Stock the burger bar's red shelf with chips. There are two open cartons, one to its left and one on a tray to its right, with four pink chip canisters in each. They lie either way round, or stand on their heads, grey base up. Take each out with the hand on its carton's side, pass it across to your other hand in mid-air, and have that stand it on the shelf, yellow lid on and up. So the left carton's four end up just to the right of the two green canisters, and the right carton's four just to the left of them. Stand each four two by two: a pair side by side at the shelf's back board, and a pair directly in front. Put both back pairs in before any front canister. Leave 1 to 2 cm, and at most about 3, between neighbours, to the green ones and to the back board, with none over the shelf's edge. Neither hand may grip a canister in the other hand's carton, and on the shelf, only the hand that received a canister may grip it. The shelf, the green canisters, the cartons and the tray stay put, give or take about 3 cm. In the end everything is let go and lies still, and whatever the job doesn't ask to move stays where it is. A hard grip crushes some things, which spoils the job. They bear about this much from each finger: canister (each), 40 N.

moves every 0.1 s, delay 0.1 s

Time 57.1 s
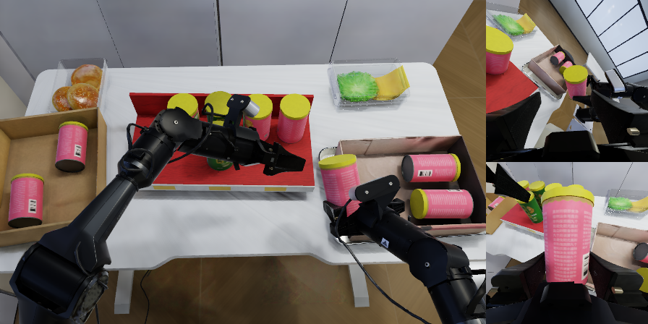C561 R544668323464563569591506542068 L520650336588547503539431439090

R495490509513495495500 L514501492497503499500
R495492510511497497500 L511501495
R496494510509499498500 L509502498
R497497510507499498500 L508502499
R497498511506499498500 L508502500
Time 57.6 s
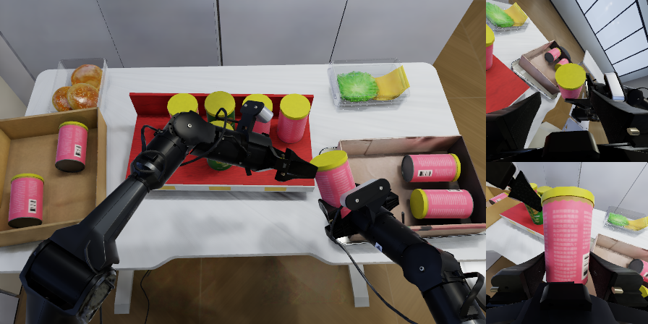C561 R542668325463556574588495548068 L524652333589546499537429440090

R497498511505499498500 L508501501
R498497509505500499500 L506500501
R499496506504501500500 L504499501
R500495505503501501500 L502499500
R501494504
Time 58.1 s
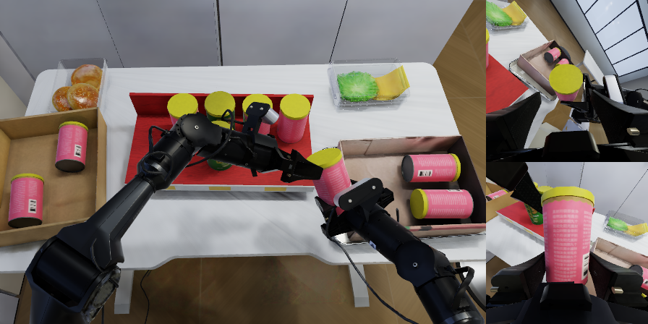C561 R541669327463555575587491549068 L526653334589546499537429440090

R501494504
R501494503
R501495503
R501496503
R501496502
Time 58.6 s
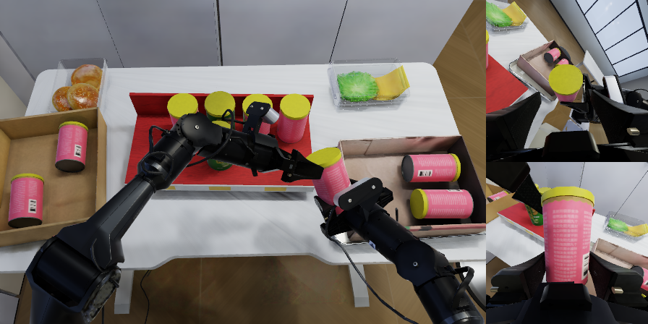C561 R541668328462554575587492549068 L527652334589546499536429440090

R501497502
R500497501
R500498501
hold
hold
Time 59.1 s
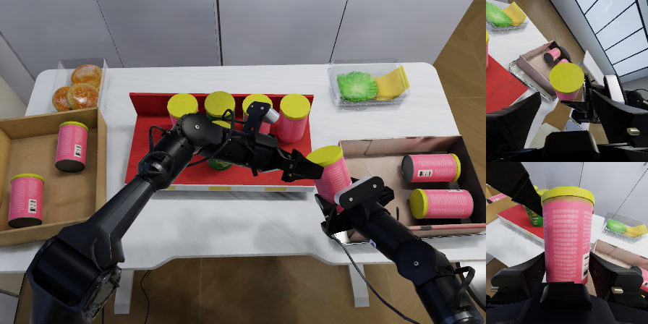C561 R541668328463553576587491549068 L527652334589546499536429440090

hold
L507502500
L515505501
L524509501
L530512502
L527512502
L523511503
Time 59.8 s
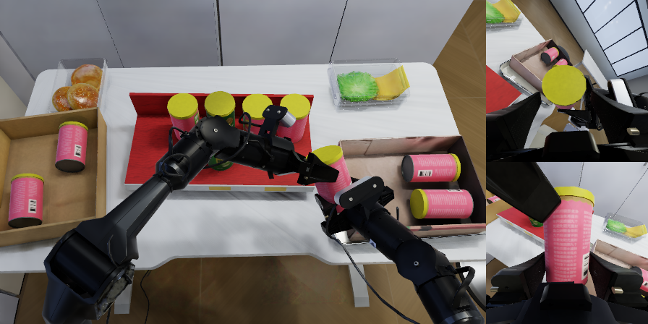C561 R541668328463553576587491549068 L537656333589545498535428440090

L516509503501499500495
L512506503501499500495
L506504503501499500490
L502501502501499500490
L500500502501499500490
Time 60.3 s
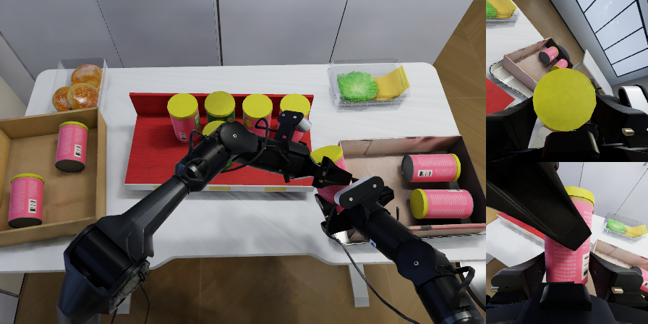C561 R541668328463553576587491549068 L541659333589546498535428441077

L500499502501499500490
L500499502501499500490
L500499501501499500490
L499499500501500500490
L500499500501500500495
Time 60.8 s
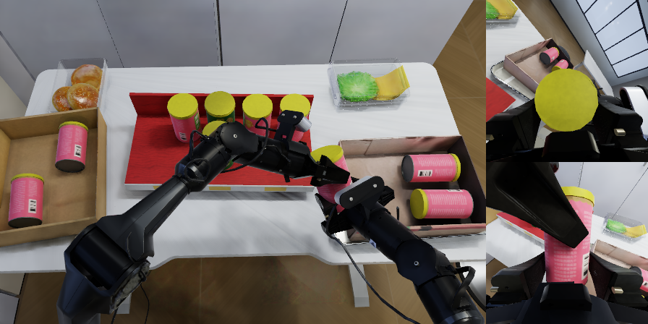C561 R541668328463553576587491549068 L541659334589546499536428441068

R500500499500500500532 L500499500501500500495
R500500499500500500532 L500499500501500500495
R503494492500500500520 L491495502501500500505
R506489484 L481491504
R511483474 L471487505501499500500
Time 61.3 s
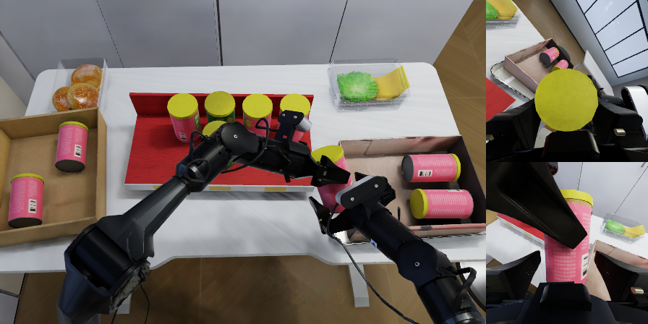C561 R542665327464552577588491547099 L540658334589545500536428440068

R514482467 L463484508502499501500
R517486475493503503500 L459484508503499501500
R518491485488507505500 L458486508504499501500
R519497497484512508495 L458488509504498502500
R521502504483514509495 L458489509505498502500
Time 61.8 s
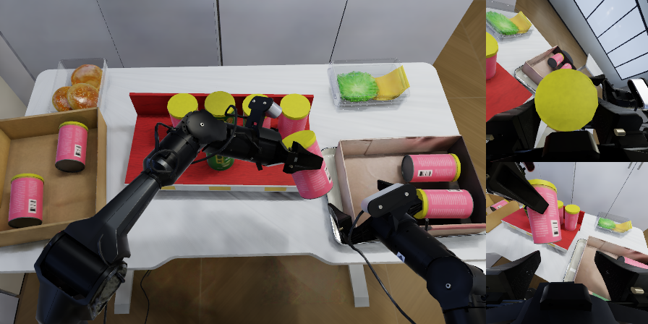C561 R550657321467555577591498541097 L525652339589546506540432439068

R522506508483516510490 L458491510505497503500
R523508510483517510490 L458492510506497503500
R523509510483517509491 L458493510506497503500
R525510510483518509500 L458494509506497503500
R526511510483518509500 L458494509506496503500
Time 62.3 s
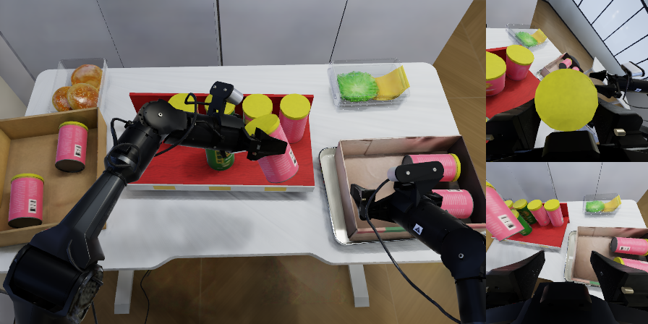C561 R560657327477566571597517516082 L508648345586548516546439436068

R526511509484519509500 L458495509506496504500
R527512509485519509500 L457495508507495504500
R528513508485520509500 L457496507507495505500
R529512507485520508500 L457497507507495505500
R529512506486520508500 L457498507507495505500
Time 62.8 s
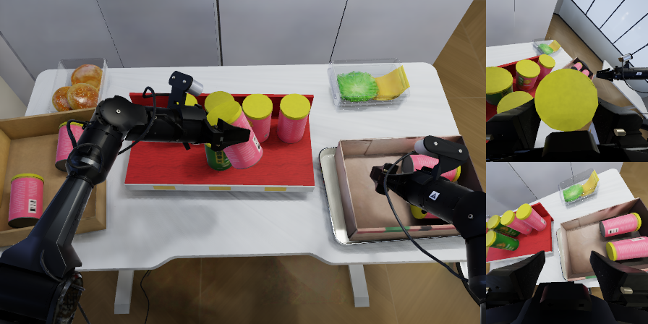C561 R571661333486576563594530484082 L491645351581550529555448435068

R530513505486521508500 L457499506507495506500
R530514504486521507500 L457499506507495506500
R531514503487521507500 L457500505507495507500
R532514502487521507500 L457501505506495507500
R533514501488522506500 L457503506506495508500
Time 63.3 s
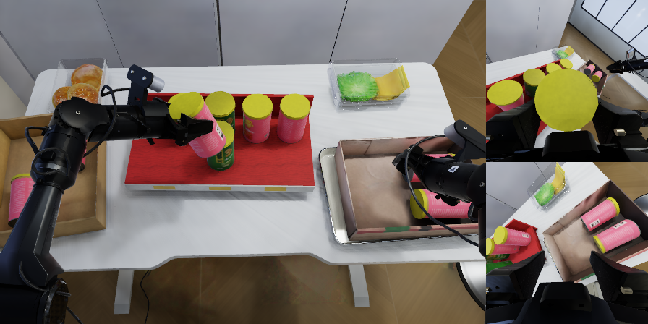C561 R584664338495584554580535452082 L473645355573553542566461435068

R533515500488522506500 L458504507506496508500
R533515499488523506500 L458505508505496509500
R533515498488523506500 L459506509505496510500
R533516496488523505500 L460508511504496510500
R533516495489523505500 L461508514504497511500
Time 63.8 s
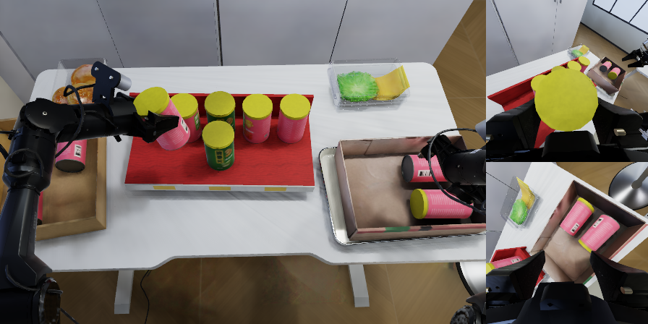C561 R598669341504591542557533425082 L456646359563558552574475438068

R534516493489524504500 L463511520504498511500
R534516493489524504500 L464514524503498511500
R534517491490524503500 L467517526502498511500
R534518490490524503500 L467519528502498510500
R534519489490525503500 L471522528503498510500
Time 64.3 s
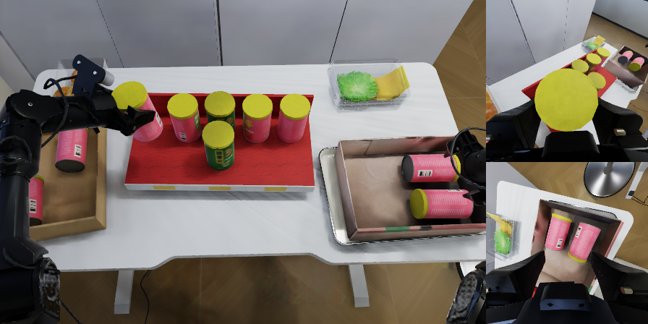C561 R613675341511595530527526407082 L443652368553564555578489438068

R534519488490525503500 L474525528503498509500
R525527488492518502500 L484530526502499506500
R516533488493512501500 L492533523502499504500
R507525491495506500500 L496523515
R503516493497503500500 L501522511
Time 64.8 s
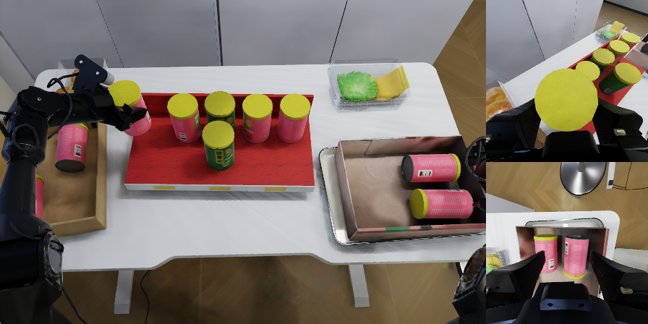C561 R623684339514597520504519402082 L437663377545567558580499440068

R501507494 L506523509
R501505494 L507525509
R501504494 L505520506
R500504493 L503517504
R500504494 L503515503
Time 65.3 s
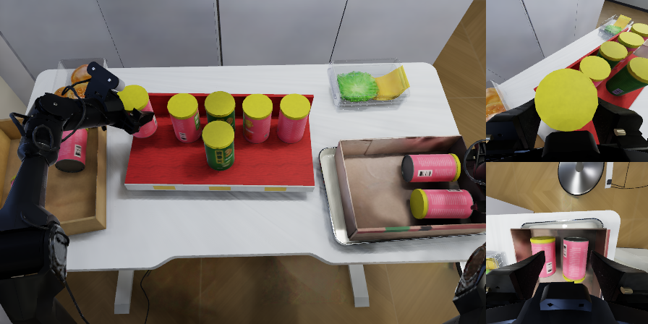C561 R623685339514597519504519402082 L439670380546567558579499439068

R500502496 L503515503
L502514503
L502513503
L502513502
L502513502
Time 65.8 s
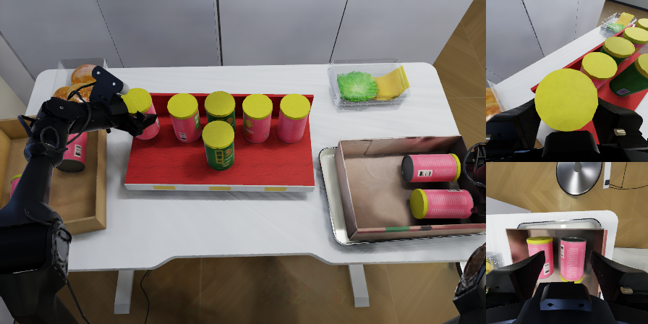C561 R623686338515597518504517402082 L440674381545567559580500439068

L502511502
L501508501
L501506500
L501505499
L500505499
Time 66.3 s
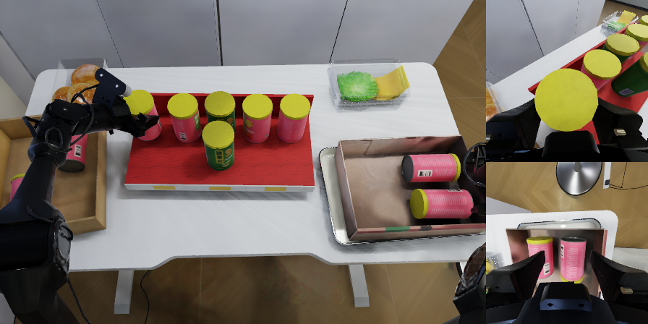C561 R623686338515597518504517402082 L440676382545567559580500439068

L500505499
L501504500
L501502500
hold
hold
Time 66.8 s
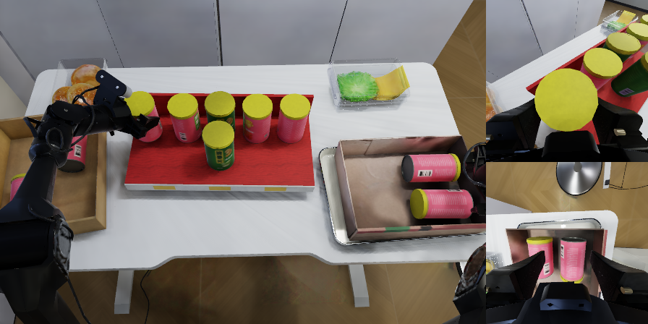C561 R623686338515597518504517402082 L440677382546567558580498439068

hold
R499509500497500502500 L503503504
R497518499494501504500 L506506508
R497531499491501507500 L507508510
R496540499488501508500 L507507511
R497541499488500508500 L504503509
R497539499489500508500 L502501507
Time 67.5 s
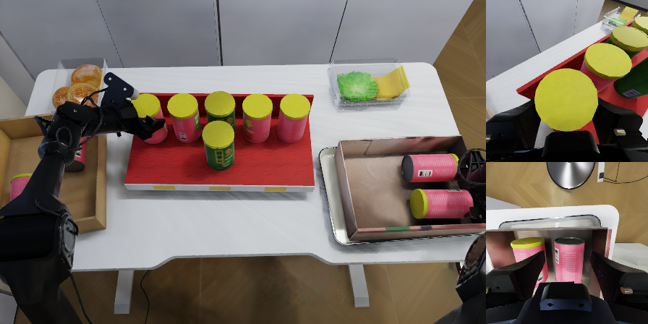C561 R623699336506600505501504400082 L443682384546568557579497439068

R498531500492500506500 L501501505
R497525500494500505500 L500501504
R497514501497500503495 L499501503500500500514
R498506502498500502495 L499501502500500500513
R498501502499500501490 L500501502500500501507
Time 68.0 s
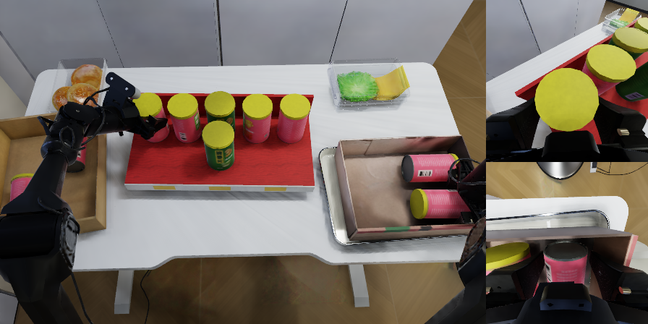C561 R623706336502600498501498400078 L443683385546567558580497440080

R497500502499500501490 L500499502
R497501501499500501490 L496493498
R497502501500500501490 L492489493
R498494501502499500490 L489482487
R498486502504499499495 L485474482
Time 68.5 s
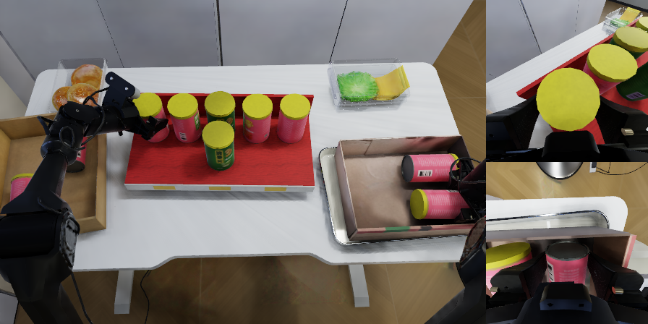C561 R623705336502600498501498400068 L442680384546567559580499440080

R498473502507499496495 L484472478
R498465501510499495495 L485472476
R495461503512500494505 L491473476498502499509
R493462505514500494500 L497472476498503498509
R483471512515500498500 L510475479499505496505
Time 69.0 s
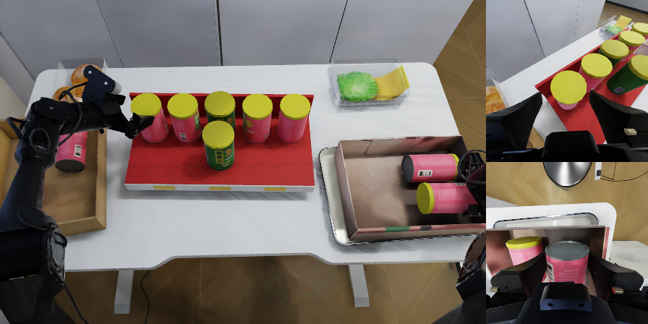C561 R622691336510599510501510400068 L437669377547566559579498439089

R472479519515501503500 L521477482500507494500
R464485524514501507500 L529479485501507493500
R460488525513502508500 L534480486501508493500
R459489524512502509500 L537481486501509493500
R459488523512502510500 L537483485501509492500
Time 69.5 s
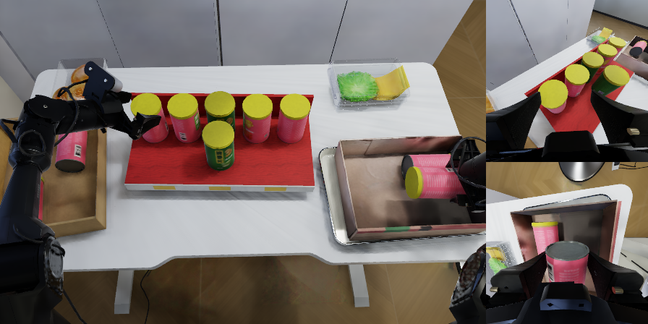C561 R610684342504597526498526403068 L446661373556561555574493433089

R458488522512502511500 L537484486501509492500
R458487521511502511500 L537484485501509492500
R458487520511502511500 L537486484501509492500
R458486519510503512500 L537486483501509492500
R457486517510503512500 L536486482501509492500
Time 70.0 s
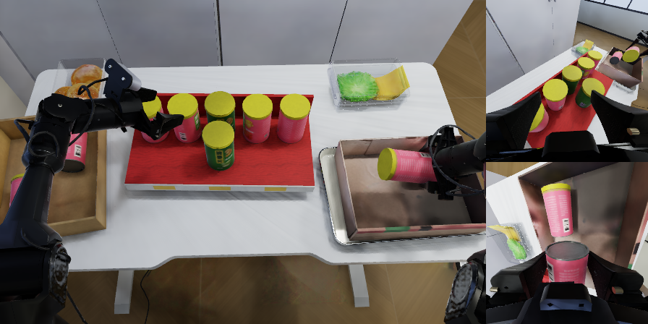C561 R593679349491592538491537408068 L461656370568553551566487426089

R457485516510503513500 L536486481501510492500
R457484515509503513500 L535486481500510492500
R457483514509503514500 L535486480500510492500
R457483512508503514500 L535486479500509492500
R457482511508503515500 L535485479501509491500
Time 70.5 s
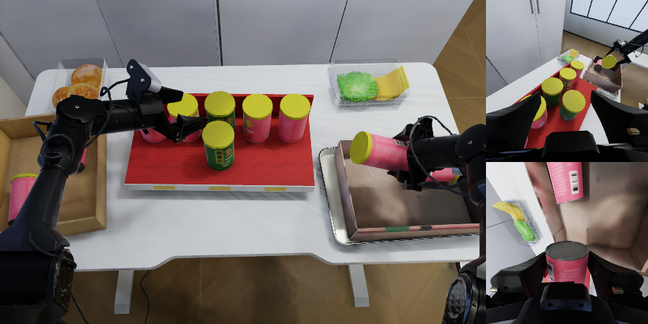C561 R576673353477585547481543412068 L475651365578545543556481419089

R457481509507503515500 L534485478501509491500
R457481508506503516500 L533485477501509491500
R457480507506503516500 L532484476500510492500
R457480506505503517500 L532484476500510492500
R458479504505503517500 L531484475500510491500
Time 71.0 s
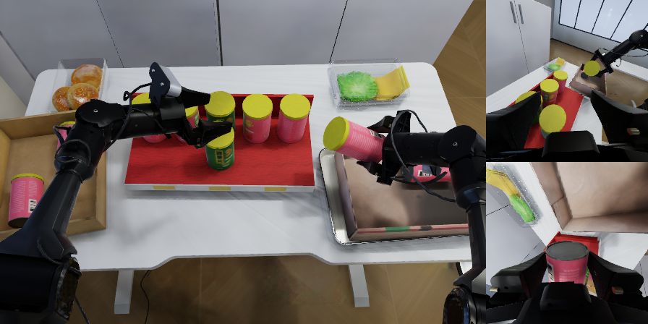C561 R560667354461576552469543415068 L488646358587535535545475414089

R458478503504503517500 L531482475501509491500
R458477501504503518500 L530482474501509491500
R459476500503503518500 L530483474500509491500
R472483501502503513500 L520488481500507494500
R475484500502503512500 L518490483500506495500
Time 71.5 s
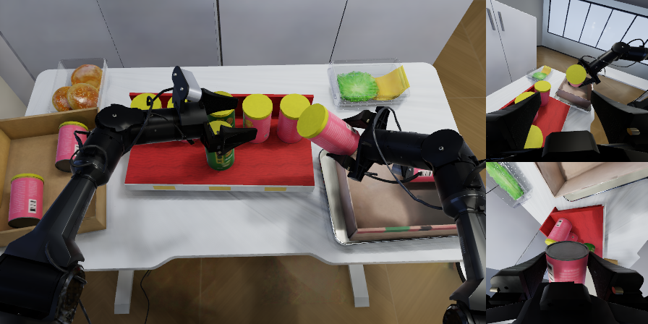C561 R544659354447565555459538417068 L500640351593524527533471410089

R476485500501503512500 L518491484500506495500
R476484499501503512500 L519491484500506495500
R483487500501502509500 L514494487500504497500
R486489500501502508500 L511497493501503498500
R487490501501502508500 L510499497
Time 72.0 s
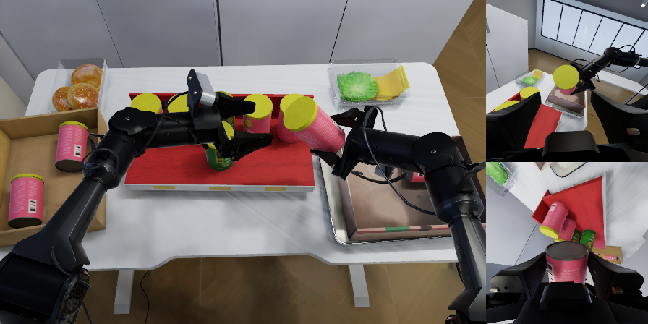C561 R536655352441558556453532418068 L506638347596520522527470409089

R486490500501502508500 L509500499
R488490500501502507500 L509501501
R489491500501502506500 L508500502
R490491501501502506500 L508500502
R490491501501502506500 L507499501
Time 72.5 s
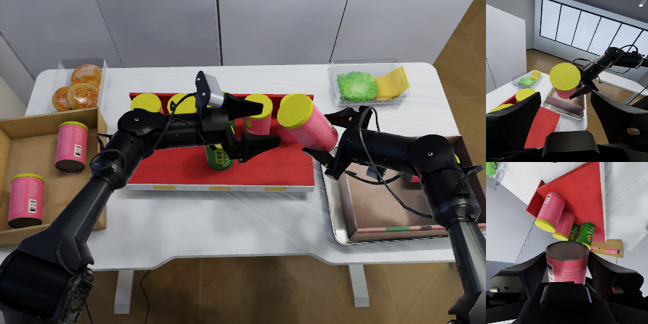C561 R532653351438555556451529418068 L510638348596520521527470408089

R491491501501502506500 L507500501
R493493501501502505500 L505499501
R496495502501502503500 L503499501
R497496502501502502500
R498496502
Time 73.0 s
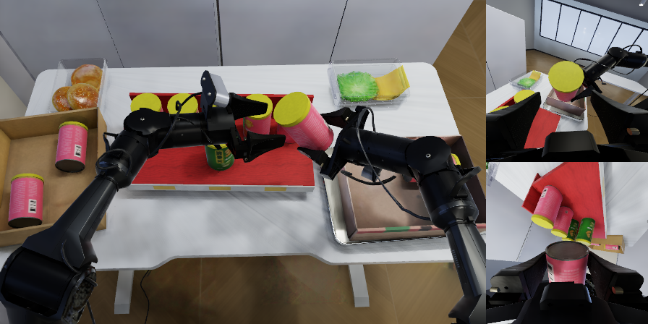C561 R531652351436552557450527418068 L511638348596520521527470408089

R498496502
R498497502
R499498502
R499498501
hold
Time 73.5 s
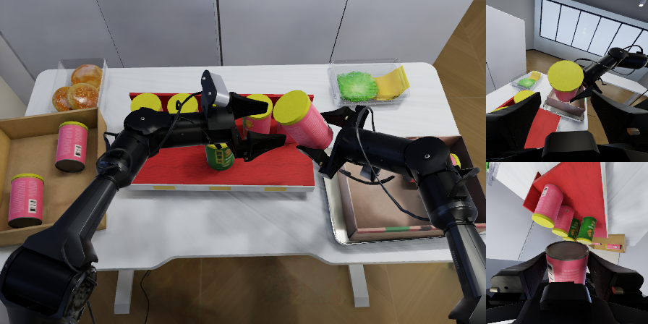C561 R530651352437551558448528419068 L511638348596519521526470408089

hold
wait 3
L507499502
L514498504
L524498507501499500500
L529500510
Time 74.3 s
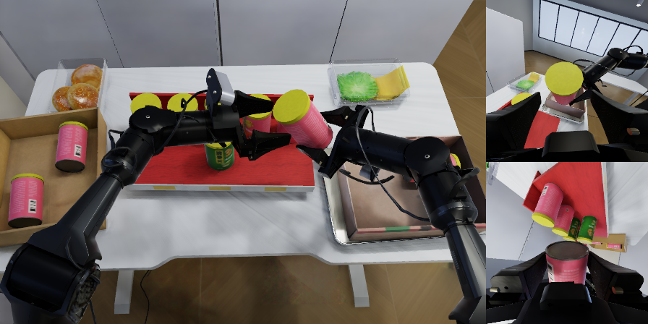C561 R530651352436551558448528419068 L516637349596518520525472407089

L527503510
L522504508
L515504506499499501495
L511504504500499501495
L506503503500499501490
